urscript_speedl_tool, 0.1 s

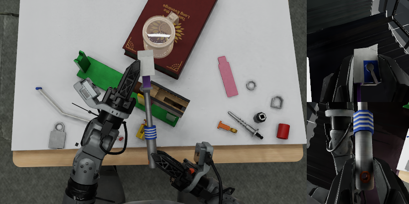R 4 764 24, -80 -24 55, -6 94 33, 21. L -33 654 195, 44 -27 86, 7 -94 -34, 29. Camera 952, 0 98 18, 100 0 0

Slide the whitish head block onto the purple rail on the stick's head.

speedl(in_tool([0.000, 0.005, 0.000, -0.03, 0.00, 0.00]), a=5) # right
rq_move(255) # right
speedl(in_tool([-0.010, -0.001, -0.020, 0.00, 0.00, 0.00]), a=5) # left
rq_move(255) # left
